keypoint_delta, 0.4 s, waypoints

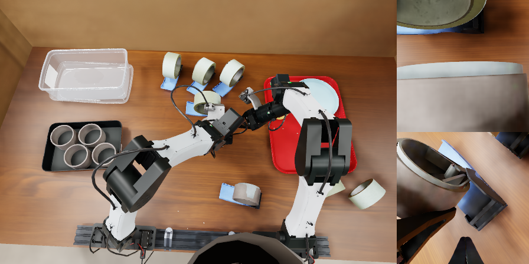R 140 822 377, -72 69 -5, 56 62 54, 0. L 50 843 363, 2 86 52, 100 0 -4, 80. Camera 908, 0 92 39, 100 0 0

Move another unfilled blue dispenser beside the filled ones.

R500500500500500501500499501 L501500499459500502539500498
